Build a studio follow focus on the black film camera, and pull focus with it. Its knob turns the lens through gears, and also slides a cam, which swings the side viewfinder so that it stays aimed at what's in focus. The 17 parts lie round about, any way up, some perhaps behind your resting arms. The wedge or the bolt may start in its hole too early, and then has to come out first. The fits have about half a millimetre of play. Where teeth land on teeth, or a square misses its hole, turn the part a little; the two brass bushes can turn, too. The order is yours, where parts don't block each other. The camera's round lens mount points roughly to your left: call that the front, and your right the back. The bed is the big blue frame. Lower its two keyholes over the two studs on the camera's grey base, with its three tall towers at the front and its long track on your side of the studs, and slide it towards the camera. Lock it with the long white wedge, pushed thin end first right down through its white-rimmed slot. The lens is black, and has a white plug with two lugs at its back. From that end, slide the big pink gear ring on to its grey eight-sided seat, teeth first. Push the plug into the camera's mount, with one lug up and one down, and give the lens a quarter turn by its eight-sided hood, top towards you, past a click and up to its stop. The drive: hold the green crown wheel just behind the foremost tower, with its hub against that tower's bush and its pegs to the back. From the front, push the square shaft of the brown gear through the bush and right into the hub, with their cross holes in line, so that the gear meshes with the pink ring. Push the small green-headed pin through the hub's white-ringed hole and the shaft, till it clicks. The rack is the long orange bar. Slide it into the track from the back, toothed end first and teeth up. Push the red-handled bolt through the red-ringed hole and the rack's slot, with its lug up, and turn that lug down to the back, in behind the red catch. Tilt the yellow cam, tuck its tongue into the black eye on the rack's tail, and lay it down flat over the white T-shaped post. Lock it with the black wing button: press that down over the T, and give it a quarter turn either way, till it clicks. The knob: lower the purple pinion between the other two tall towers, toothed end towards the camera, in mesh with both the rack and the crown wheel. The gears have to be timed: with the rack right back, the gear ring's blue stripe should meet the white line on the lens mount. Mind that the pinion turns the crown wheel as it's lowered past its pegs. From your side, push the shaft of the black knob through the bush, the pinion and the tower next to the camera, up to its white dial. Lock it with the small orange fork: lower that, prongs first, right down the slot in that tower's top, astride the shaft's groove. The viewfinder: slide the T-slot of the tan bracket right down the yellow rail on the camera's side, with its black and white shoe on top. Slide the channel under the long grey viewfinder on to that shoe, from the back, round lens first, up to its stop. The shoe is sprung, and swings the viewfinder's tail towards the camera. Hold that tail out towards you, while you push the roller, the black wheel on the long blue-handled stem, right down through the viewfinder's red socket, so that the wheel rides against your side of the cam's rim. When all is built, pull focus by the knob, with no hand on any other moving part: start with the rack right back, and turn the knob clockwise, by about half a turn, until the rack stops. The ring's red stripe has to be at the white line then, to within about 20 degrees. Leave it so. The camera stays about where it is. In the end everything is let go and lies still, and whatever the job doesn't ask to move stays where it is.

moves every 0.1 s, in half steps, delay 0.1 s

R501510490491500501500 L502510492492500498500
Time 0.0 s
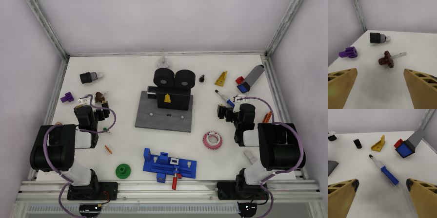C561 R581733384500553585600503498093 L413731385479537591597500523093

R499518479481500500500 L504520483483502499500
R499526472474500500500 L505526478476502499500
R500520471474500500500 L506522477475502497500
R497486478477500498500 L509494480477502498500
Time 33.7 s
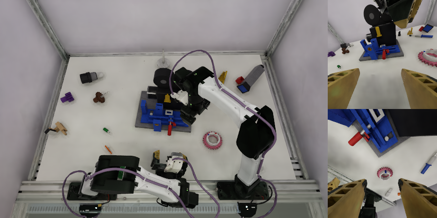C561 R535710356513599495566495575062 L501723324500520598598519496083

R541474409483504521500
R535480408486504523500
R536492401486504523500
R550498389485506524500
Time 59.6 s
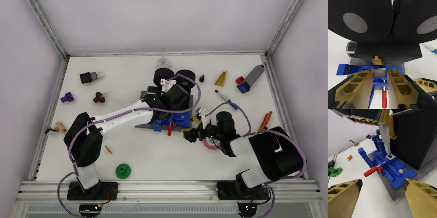C561 R524727357420541544557527578079 L503713376507571570600497493026

R497484507509500503500
R498492504
hold
hold
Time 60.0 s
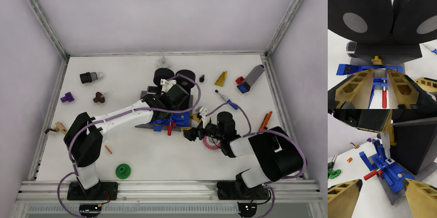C561 R524724358419537546556524579079 L503713376507571570600497493026

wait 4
L505498504505498497490
L507496507512496492490
L506502506510498493490
L508504502508500495490
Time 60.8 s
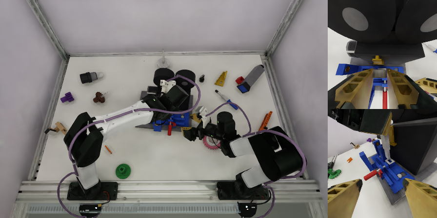C561 R524724358419537546556524579079 L502714376506570571600498494026

L513496501508500495490
L513494501507500496490
L509498499
L509498499
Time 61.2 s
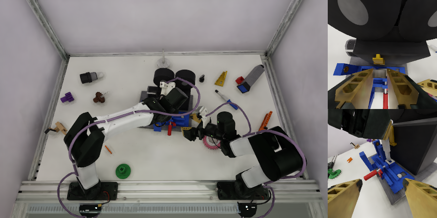C561 R524724358419537546556524579079 L502716376506569572600498494026

L509498499
L509496496
L509496496
L509498496
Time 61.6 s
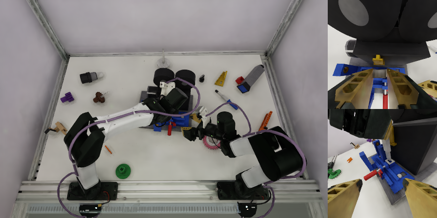C561 R524724358419537546556524579079 L502716376506568573600498495026

L509498496
L508500497
L506502498
L504504499
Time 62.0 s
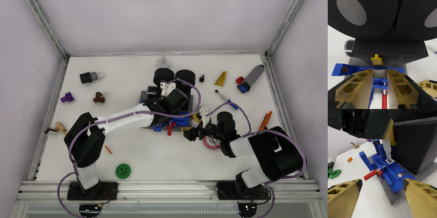C561 R524724358419537546556524579079 L503716376506568574600497494026

L504506499
L503508501
L500510500
L500508500
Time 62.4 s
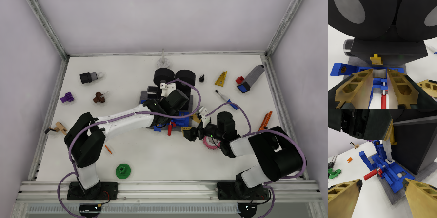C561 R524724358419537546556524579079 L503716376507567574600496494026

L500506500
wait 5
L504504502499502498490
L506506506501502497490
L505516504
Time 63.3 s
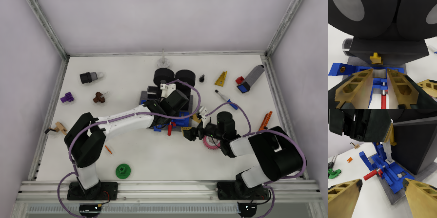C561 R524724358419537546556524579079 L503717376507567574600496494026

L505524504
L503522505
L502522503498500501490
L501520502
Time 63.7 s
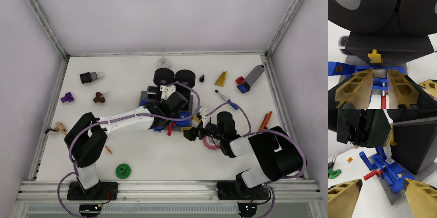C561 R524724358419537546556524579079 L503720375508567574600495494026

L498520501
L497522499495500503490
L495524496494502506490
L495524496494502506490
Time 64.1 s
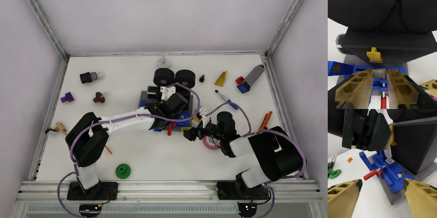C561 R524724358419537546556524579079 L503721375508567574600495494026

L494522494494502506490
L492524495493502507490
L492522495493502507490
L494522494493502507490
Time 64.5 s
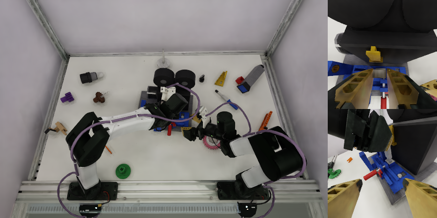C561 R523724358419537546556524579079 L503722375508567573600495494026

L494522494493502507490
L494522494493502507490
L494518494494500506490
L494510494496500505490
L494510494496502505490
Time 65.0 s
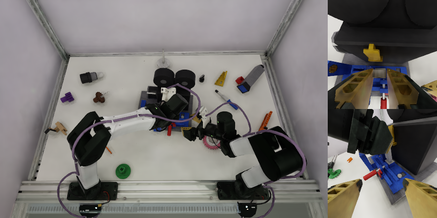C561 R523724358419537546556524579079 L503724375507568573600496494026

L492510495496500505490
L494510494496500505490
L496508493
L495508496
L496508498
L496508498
L498506497
L495506496
L495506496
L495504496
L495504496
L495504496
L495504496
L497504495
L497504495
L496504498
L488514496498500508490
L481524496500500512490
L482522498500500512490
L483522499502500511490
L488520500503500508490
L496516501503502505490
L501516497501502502490
L504516495502504499490
L505518492500504500490
L505522490497506499490
L501522487497506502490
L497526488496504505490
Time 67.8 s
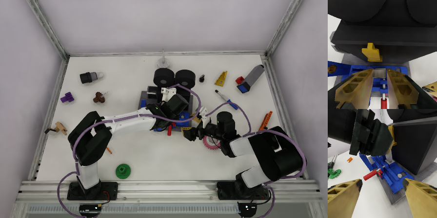C561 R523724358419537546556524579079 L503724375507568573600497493026

L491524489497504507490
L486524490498502508490
L489526490498502508490
L490526492498502508490
L488522493500502507490
L490518495500502507490
L491512497502502506490
L493506497502502503490
L494500499
L496494501504500502490
L496492501
L494492499
L492498495501502504490
L491504494499502506490
L490506492499502506490
L490508492497502507490
L489512490498502508490
L489512490498502508490
L489512490498502508490
L489510490498502508490
L489510490498502508490
L490510492497502507490
L490510492497502507490
L490510492497502507490
L490510492497502507490
L490510492497502507490
L490510492497502507490
L490510492497502507490
L490510492497502507490
L490510492497502507490
L492506495499500506490
L496504498499500503490
L494494499
L494484502502500503490
L494472502505500504490
L494462502507500503490
L493454500505500504490
L493446500505500504490
L493436500507500503490
L492426503508500502490
L495422508512498500490
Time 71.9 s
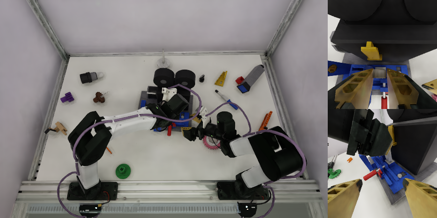C561 R523724358419537546556524579079 L503724375507570572600498492026

L497416509512498497490
L497416509512498497490
L498416511515498497490
L499416513517498496490
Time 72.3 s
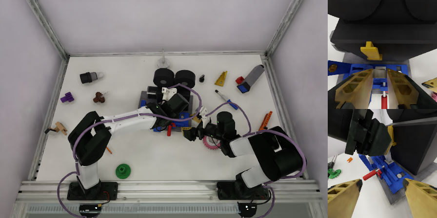C561 R523724358419537546556524579079 L503724374506571570600499492026

L499416513517498496490
L499416513517498496490
L499416513517498496490
L499416513517498496490
L499416513517498496490
L499416513517498496490
L499416513517498496490
L499416513517498496490
L499416513517498496490
L499416513517498496490
L500500500500500500490
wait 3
L499496498498500501490
L495494496
L496488498497500502490
L496482498
L494474499
L494468499494500502490
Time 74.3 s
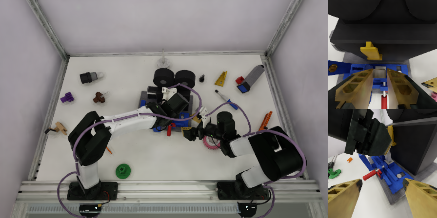C561 R523724358419537546556524579079 L503724374506571570600499492026

L494462499
L496456501
L494448502
L494442502500500500490
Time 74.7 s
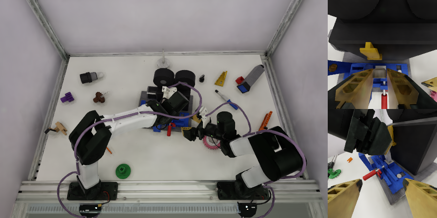C561 R523724358419537546556524579079 L503724374506574567600499492026

L495436503
L494428506
L495424508505500497490
L498418511508500497490
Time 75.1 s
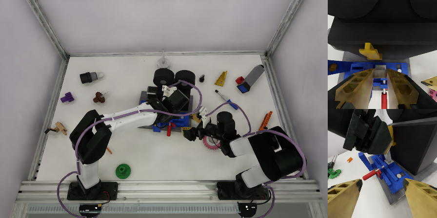C561 R523724358419537546556524579079 L503724373506576564600499492026

L500418512509500496490
L500418512512498497490
L500420512514498496490
L500420514516498495490
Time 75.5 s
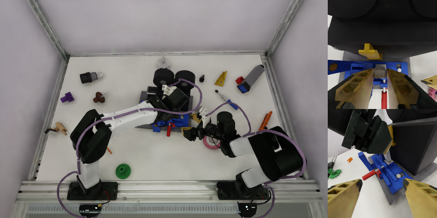C561 R523724358419537546556524579079 L503724373505578562600500492026

L500420514516498495490
L502420513516498495490
L502422513516498495490
L502424513516498495490
L501426516516498495490
L503428515517498494490
L500432514516498495490
L500434514516498495490
L500434514516498495490
L500434514516498495490
L500434514516498495490
L500434514516498495490
L500434514516498495490
L500434514516498495490
L500434514516498495490
L500434514516498495490
L500434514516498495490
L500434514516498495490
L500434514516498495490
L500434514516498495490
L500434514516498495490
L500434514516498495490
L500434514516498495490
L500500500500500500490
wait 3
L497494499
L496490498
L496484498
L495476496503500501490
L495468496
L494462494504500499490
L494454494506500498490
L494446494508500497490
L493438493508500497490
L493432493511500498490
L495424492511500498490
L495418492511500498490
L494414499511500498490
L495408503511500498490
L497406509511500495490
L498402516513498494490
L499404517516498492490
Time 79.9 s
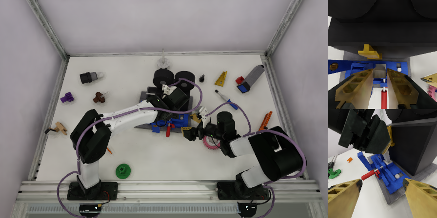C561 R523724358419537546556524579079 L502723372505580560600501491026

L499406517517498494490
L500412522521496491490
L501412528524496489490
L507412536526494485490
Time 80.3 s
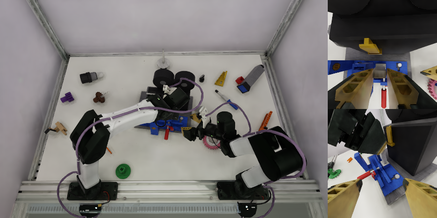C561 R523724358419537546556524579079 L501722369503582557599504489026

L508412538526494485490
L510414537526494485490
L510414537526494485490
L510416537526494485490
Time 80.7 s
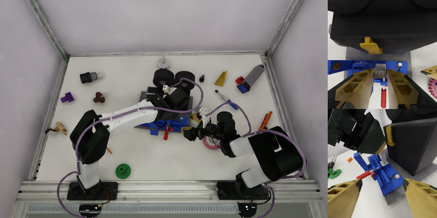C561 R523724358419537546556524579079 L501722369503582556599504489026

L510418537526494485490
L510418537526494485490
L507420533525494486490
L507424533525494486490
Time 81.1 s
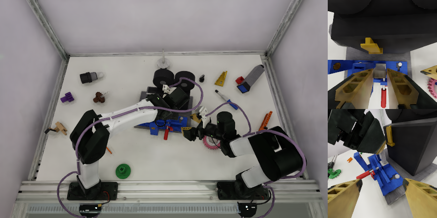C561 R523724358419537546556524579079 L501722369503583556599504489026

L508426531525494486490
L508428531525494486490
L508440531523494488490
L513540506
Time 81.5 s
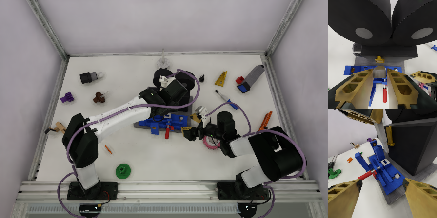C561 R523724358419537546556524579079 L500700374508570571600497492026

L524650489469506515490
L528672489464508518490
L526664485466508517490
L524642482467508512490
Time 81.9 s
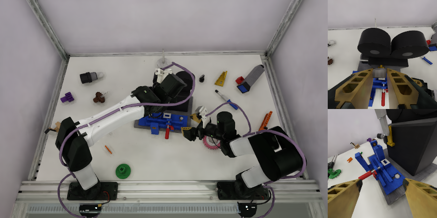C561 R523724358419537546556524579079 L500696377507566575600496494026

L521614481472508509490
L520584480474508505490
L519558481478508500490
L515536483483506496490
